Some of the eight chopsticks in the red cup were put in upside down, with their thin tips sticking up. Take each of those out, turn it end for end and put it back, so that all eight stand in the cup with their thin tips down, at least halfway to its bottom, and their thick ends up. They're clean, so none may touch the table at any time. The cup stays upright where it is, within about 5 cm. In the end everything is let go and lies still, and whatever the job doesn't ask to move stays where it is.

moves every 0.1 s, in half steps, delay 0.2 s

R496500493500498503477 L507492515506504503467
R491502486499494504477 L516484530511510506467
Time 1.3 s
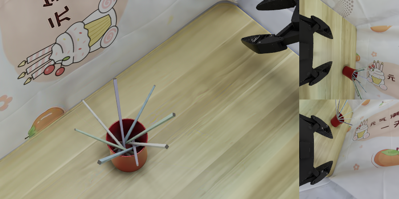C562 R548681390426559533543503590092e630670303 L479711270448557564577497564092e563640167

R487506470497490506481 L529476542516514504472e464494474
R483508461499486507491e527488476 L535472550517516505488e457496472
R487508468497490506500e532486487 L527480538511514506500
R491510469499490504500 L529480536510512504500
R478508456499486507500 L532470548514512505500
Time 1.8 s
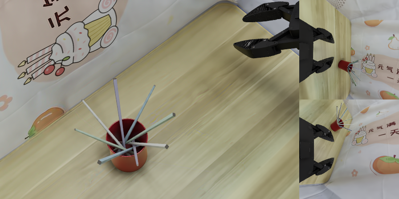C562 R544681384421555527535506593070e632669300 L484705279452546575583494556060e559639164

R475512445496486510500 L537466556518514507500
R484508462496490507500e534482491 L524480535511510503500e479510496
R484510462496490504500e544478501 L522482538511510503500e476514499
R481510456500486506500 L526472553516514507500
R475512448497484509500 L529472556516514507500
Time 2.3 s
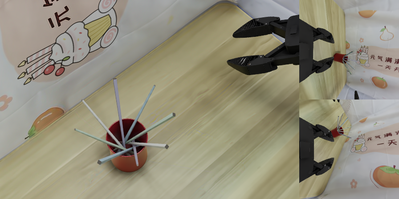C562 R539682375415549517525509596070e637665295 L491698289458535584588492547060e556641164

R485512463496490504500e533482501 L520482537510510504500
R488508472496492504500e538480512 L513488532510510504500
R491508472499490504500 L510490535511510506500
R490508473499492504500 L508492535510508504500
R491506477499494504500e530482515 L506492528509506503500
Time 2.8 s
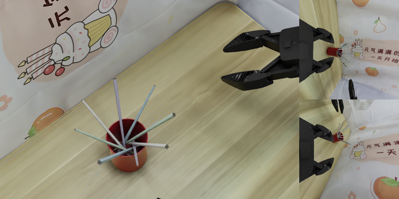C562 R534683365410544507513511599070e645661296 L496693301466522592593492536060e552647167

R493504485e536480524 L503492520506504503500
R500510489499496499500 L502498516504504501500
R498504490 L500498514504506501500
R498502493499498501500 L499500513504504501500
R497500492e524484521 L499500513504502501500
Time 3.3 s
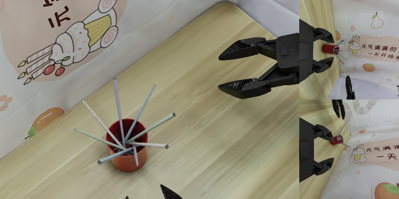C562 R533684362409542504510511599070e650658298 L497691306470517594595492531060e549651170

R497502492499496501500e527482527 L499500513504504501500
R500506492 L499500513504504501500
R500504494 L497500511
R499502496 L502500507
Re509494508
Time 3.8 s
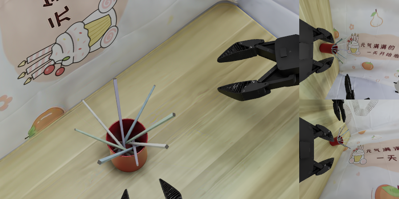C562 R532684361409541502508512599070e653656301 L496691309473513595596492528060e547654172

Re509494508
hold
hold
hold
R499498499497500503474 L495506520500500500482
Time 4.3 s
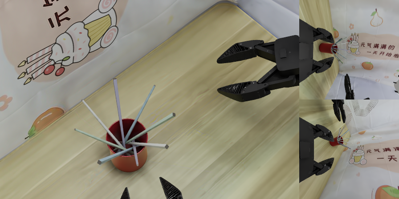C562 R532684360409541502508512599070e654655302 L497691309473513595596492528060e547655173

R496498499494500503474 L489510537499498499482
R496498499493500504479 L485510550499498496474
R494494500492498506492e504498516 L485508553499498496483
R493492502489500506500e504498518 L486504543501498499481
R493492504490500504500 L490500530500498500488e470518516
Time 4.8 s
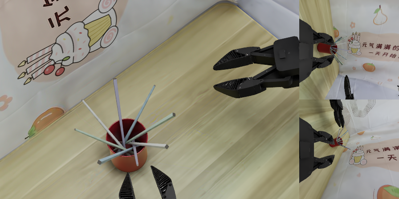C562 R531684359408538499506518598044e653656302 L494694318472515595595490530033e546659178

R492492500487500507500 L495502517500500500478e469510503
R492490500486500509500 L502498510501502501483
R489488500482500510500 L500502503500500500482
R486486500480498512500e492508517 L500502500500500500491
R483484500478500512500e490508519 L500492494
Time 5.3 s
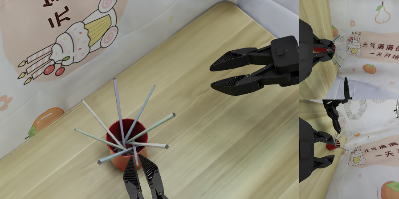C562 R529682358405532494504531595044e652658304 L493694322471515595595490530004e542662181

R482484499476500513500 L501486490e487490482
R482482499476500513500 L503464475e487478465
R482484499476500513500 L508448463
R483484500480500512500 L507446465
R486486500482498510500e496504518 L505448463
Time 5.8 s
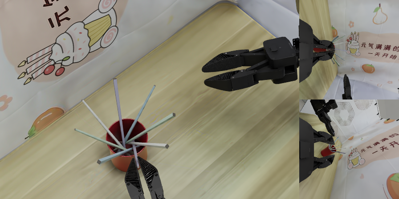C562 R525678357403519488499551586044e648660307 L494687318471514595595490530004e541659177

R484484499482498510500e499500521 L507444459
R484488499482500510500 L507440456
R489490497486500509500 L504458470
R483484497479498510500 L477468475510500487497
R474476495470498516500e482510513 L454470472521502476497
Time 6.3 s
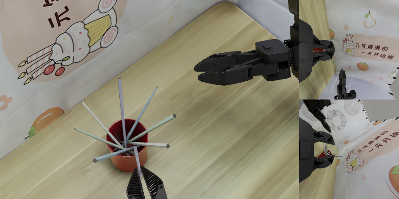C562 R521675357402509485494563577044e644663309 L495674309471514595595490530004e541651167

R470474496468500519500e480512512 L440472470524500476497
R472482495468498516500 L440480472522498474497
R473480496468498516500 L447482479524498473497
R472478498469500517500 L452482484524498473497
R473480499470500516500e485508510 L457484486525500471497
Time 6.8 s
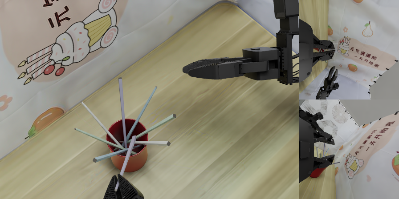C562 R515670355402490483482581556044e639666311 L484667303475500597589460523004e541649166

R475484497473498513500e492502517 L462486491527500473497
R479490496476498510500 L467490496524498473497e507524524
R479488496478498512500 L473492502524498473497
R482488499480500512500e492502511 L480492506525500471497
R483488500483500509500e500500517 L486496511525500471497
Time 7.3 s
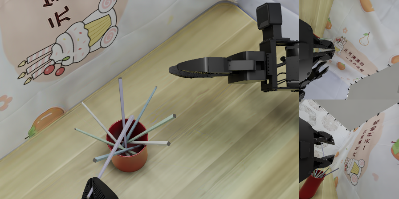C562 R509666354404475486472589536044e634668312 L476663302473485595575434511004e542654171

R484496496486498506500 L495496517525500471497
R487494499487498507500 L500498523525502471497
R490494502489500506500 L507500530525502471497
R493494502493500504500e507496518 L510500530522500474497
R494496500e514492522 L510500521515500481497e495512514
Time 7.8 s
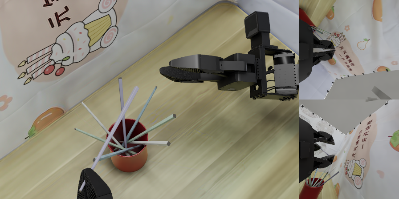C562 R506664354406467490466591524044e633669313 L475662306468471590555417493004e544659178

R496502496497498500500 L507498515511500486497e483506503
R496500499 L510500515508502489497
R497498503496500501500 L510500515508502491497
R499496501e509494514 L506500511507500493497
Re512494517 L504500510506500494497
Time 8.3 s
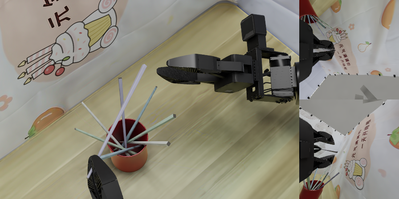C562 R505664353407466490464591522044e633668315 L477662311465466587544412484004e544662182

L506500508506500494497e482502499
R499498501 L504500510507500493497e479502496
R499498501497500503500 L509502511504502493497
L504500504
Re507496510
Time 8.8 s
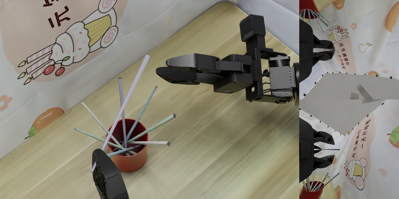C562 R505663353407465490464591521044e634668317 L479662313463464585539410479004e542663183

Re507496510
hold
hold
hold
R486492500500502500490
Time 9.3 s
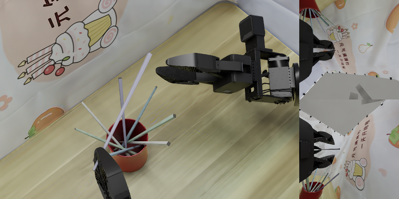C562 R504663353407464491463591520044e634668318 L479662313463464585538410478004e542664184

R472486500500504500490
R465480496500504500492
R462480496
R467482496501502501486e486504514 Le482500493
R473484499501502501487e490500519 Le479498493
R483494495500498500475 L504500504
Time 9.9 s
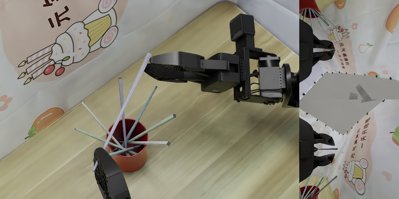C562 R497660354407465494464591521033e630669317 L479662313462464585538410478004e542664184

R491494497500498500481
R497500500500500500481
R499500499500500500490
R501502499500500500493e510494513
R501502499501500499493e511494514
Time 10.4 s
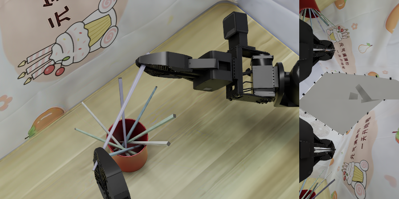C562 R494658353407464493464591521007e629669319 L479662313462464585538410478004e540663183

R500502497501500499493 L500502497500500500516e487498493
L501502493500500500516e487496490
L514512472500500500526
L523522450500500500518
R510482504514504494493 L523530445499500499511
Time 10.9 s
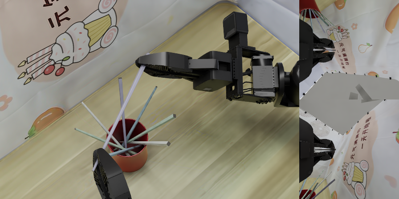C562 R494659353407464493464591521007e631668321 L480662311463463585538410478020e539662180

R520462505527508490493 L521526447
R526456508534508488493 L511500466490502504500
R524464507534508488493 L504476482480506509500
R524468510534510488493 L500458492478510512500
R524474507532510487493 L500466497479510510500
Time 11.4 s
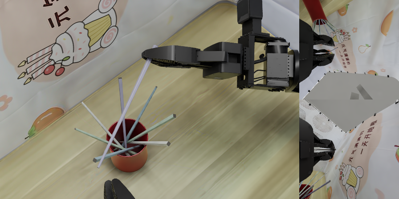C562 R498652354404475492474587542007e638665322 L484664301465468588540410483031e539654171

R524482507532508487493 L497474503480510512500
R523486505534508488493 L494480506479510510500
R521490504534510488493 L490486510479510510500
R521494501532508487493 L489490511479510510500
R518500498532508487493 L486498517478510512500
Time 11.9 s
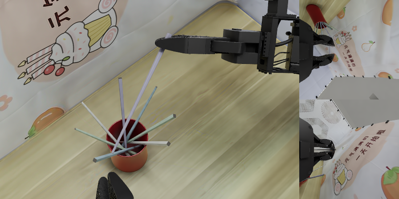C562 R504648356401488495488572568007e646660324 L483660302475484596546411498031e528646163

R514504497534510488493 L483500520479510513500
R511508491532508487493 L483506523480510512500e449496506
R510510487532508487493 L482510524480510512500e449500512
R505514483534508488493 L479514527480510512500
R503516477531508488493 L476520530479510510500
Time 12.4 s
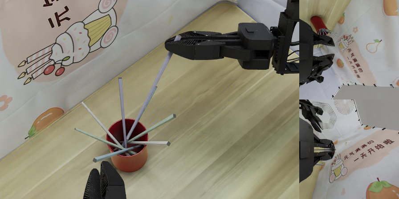C562 R507650355400502502503548588007e652655323 L479662308484502599554417511031e514643162

R498520470530508487493 L478526531479510510500
R494520466531506488493 L478528531479510510500
R488520458531506488493 L479532533479510510500
R484522454532506487493e494508494 L481534534480510512500
R478522442531506488493 L481536534479508510500
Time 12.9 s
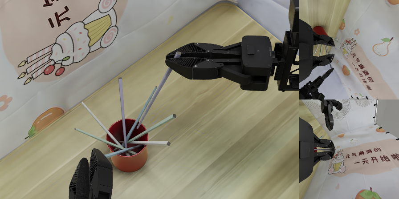C562 R506656350402512513515518597007e654654322 L474670315492521597562425521031e500644169

R474518441530506490493 L482538536479508510500
R475538456514502494493 L485532533482510510500
R479556482 L488532530483508509500
R484566502 L490526524486506506500
R484558502 L495524523487506504500
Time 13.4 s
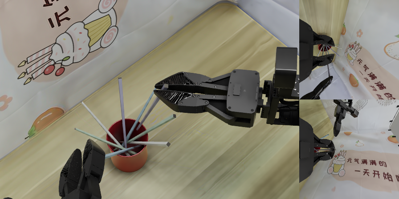C562 R502663340403516520520498598007e651657321 L470679322496537593570435529031e489647179

R487548502 L493524521489506506500
R490542502 L496522518490504504500
R492532500 L495518514492504503500
R492526500 L499516513492504503500
R494520500 L497514511493502504500
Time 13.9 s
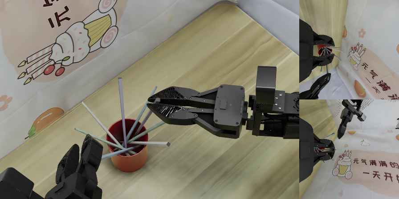C562 R499677341403516520520498598007e648659320 L469686327499548588574442532031e484649188

R494516500 L502512510494504503500
R494512500 L500512508494502503500
R494512500 L497510509496502501500
R497510500 L502510507496502501500
R497510500 L497508506496502501500
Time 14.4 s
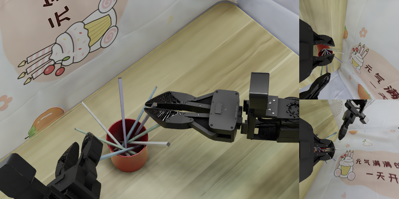C562 R497681341403516520520499598007e647660319 L468690329500552585577445534031e482650192

R496510499 L500508506496502501500
R496506499 L499506504
L503502503
hold
hold
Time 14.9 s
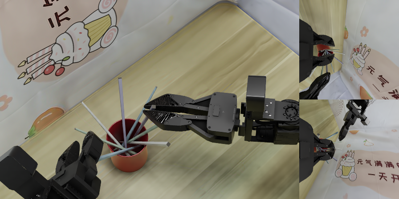C562 R497683341404517520520499598007e646661319 L468691330500555584577447534031e481651195

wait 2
R503500500500500500514 L499514516
R503500500500500500508 L496526533499498499500
R508500500500500500517 L500524531499498496490
R513498498501500499512 L500516525500500497490
R531496494501500499509 L500510514500500500478
R548492491 L502504507500500500483
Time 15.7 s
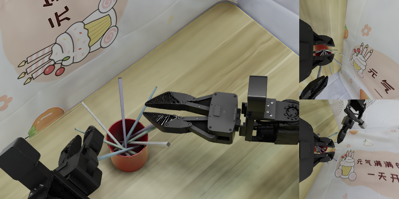C562 R498683341403516520520498598021e648659319 L468695336500555583577446535024e482654200

R552484489499500499507 L500502503500500500482
R548472491499500499507 L497500503500500500490
R540452494487502504517 L494494500
R532444495477504509515 L489486497
R525442500473504510510 L467456496
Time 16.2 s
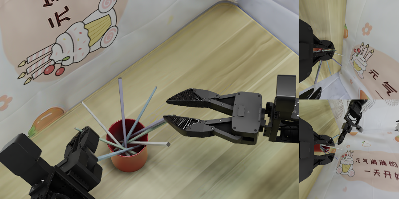C562 R509676339403516520520502598033e657652318 L468696337500555583577446535004e481653202

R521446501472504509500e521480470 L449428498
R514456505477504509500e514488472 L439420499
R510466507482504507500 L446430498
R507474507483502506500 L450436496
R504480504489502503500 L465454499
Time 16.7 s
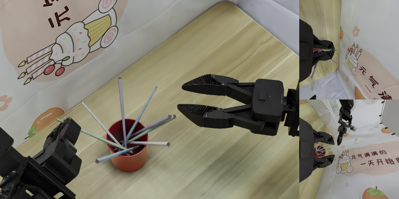C562 R513665339403512520522523595042e662647313 L460683336501555583577446535003e477650203

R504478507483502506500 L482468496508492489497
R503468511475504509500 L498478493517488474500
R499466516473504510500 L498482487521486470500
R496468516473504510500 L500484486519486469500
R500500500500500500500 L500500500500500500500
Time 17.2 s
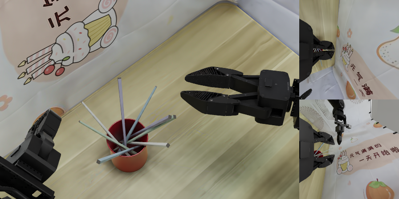C562 R514658341403510520522542588042e663647311 L455673336502548588568435534000e475647202

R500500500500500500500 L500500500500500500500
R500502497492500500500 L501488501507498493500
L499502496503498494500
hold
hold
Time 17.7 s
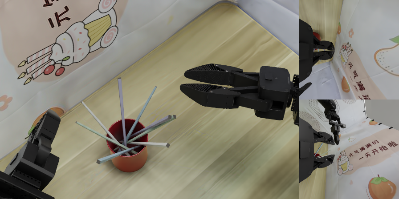C562 R513656342402509520522549584042e662648310 L456672335503543590561428532000e478649199

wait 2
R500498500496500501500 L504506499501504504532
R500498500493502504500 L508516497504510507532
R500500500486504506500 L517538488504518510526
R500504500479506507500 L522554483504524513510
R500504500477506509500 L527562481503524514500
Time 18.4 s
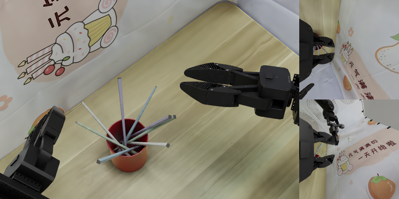C562 R513655342403508521522554581042e661648308 L457674334508540591567430525029e478649198

R501504499477506509500 L524558484504522513500
R501504499482506507500 L521550487504518510500
R501504499487502504500 L511532491503510506500
R500504497489502503500 L513526498503510506500
R500504500490504504500 L511524503502512507500
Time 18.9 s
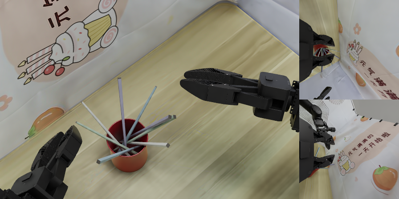C562 R513655342403505525522567571042e660649303 L462685331520537591576436509031e478649196

R500504500487504504500 L513524504502512507500
R501504499489502503500e501500499 L510516504503510506500
R501502499493502502500e503498503 L507514504503506503500
R501504499 L504510507501504504500
R501504499496500501500 L506508508501506504500
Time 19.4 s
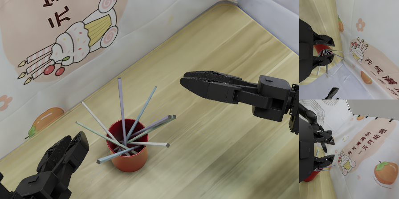C562 R513655343404504527521573565042e660650301 L465690331526536589580440501031e478649198

R500504500494500503500 L507504510503506503500
R500504500 L504506510503506503500
R500502500496502501500 L506506508500506503500
L501504504
hold
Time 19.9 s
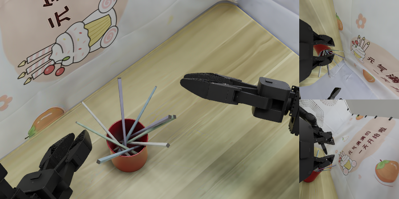C562 R513656342404503527520575562042e660650301 L466692333530536588582443495031e477650201

hold
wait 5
R503500503 L509510517504510501500
R506500506 L517518531507520501500
R507500510 L516516532504512501490
R507500513 L509510528501502501490
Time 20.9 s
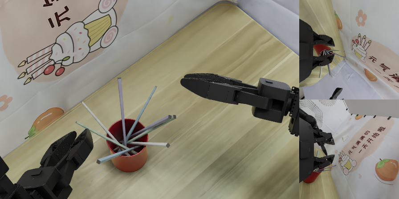C562 R514656343404503528520576561042e660649300 L468694336537534587582444487031e477650204

R509500514499500501500 L506504517500500500478
R511500514 L503500508501500499483
R512502517 L499500504500500500482
R514500520 L500500503500500500490
R516500524499502501500 L494492500
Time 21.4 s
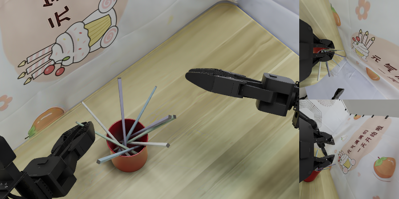C562 R516656346404503528520577560042e661648302 L469695340538534586582444486004e476651209

R519500527 L489486500
R519502527 L472462500
R519502527499500501500 L458442503
R514502522 L456442505
R514502522500502500500 L458442503
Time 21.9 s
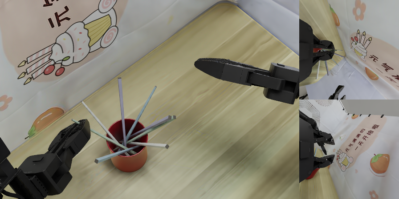C562 R520656352404502528519579559042e664645304 L466690340538534586581443486003e474649211

R514500522500502503500 L456442502
R516502524 L451432505
R512502517 L465452505
R516500527497502503500 L484464496507490487497
R522500538494502506500 L501472487512484473497
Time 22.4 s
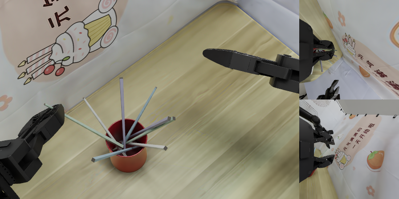C562 R524656357404500529518580558042e665643305 L456676341538534586582444486003e470645212

R523504548494504506500 L504480479512482467497
R519504549492504509500 L503480480512480467497
R499502533490506510500 L500482480512480470497e542538468
R483500517489506511500 L501486482514482469497e548540471
R465498493489504511500 L503486483514482466497
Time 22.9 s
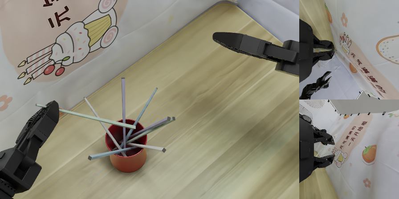C562 R528657367406496533514585551042e664644306 L457670338530515594566425491003e476650205

R455500481490504510500 L500490483512480467497
R450498471490504510500e454546467 L500492483514480469497
R454498469492502509500e456540468 L501496482514480469497
R457496469493502507500 L501500484512482467497
R460496472494502506500 L501498484512482467497
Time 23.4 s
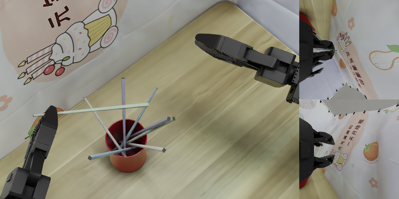C562 R518657363407491537508590542042e656653301 L457667334515496599543410490003e489658199

R463496475494502506500 L498498487512480467497
R467498476497502506500 L500500489512480467497
R470498476e483514509 L501502490514482466497
R473498479497500503500e488512519 L500500492515482467497
R474498478497498503500 L500502494512482467497
